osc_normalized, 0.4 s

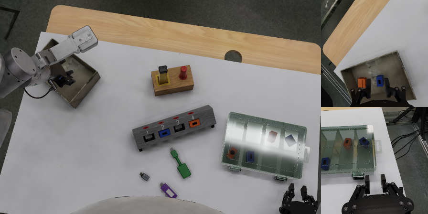R 211 -306 47, 84 -2 -54, -2 -100 0, 22. L 404 309 97, 41 -7 -91, -68 -69 -26, 27. Camera 134 17 944, 24 4 -97, 18 -98 0

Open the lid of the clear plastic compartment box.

[-0.004, -0.019, -0.016, -0.010, 0.004, -0.013, 0.42, -0.001, 0.000, 0.001, 0.000, 0.003, -0.004, 0.24]
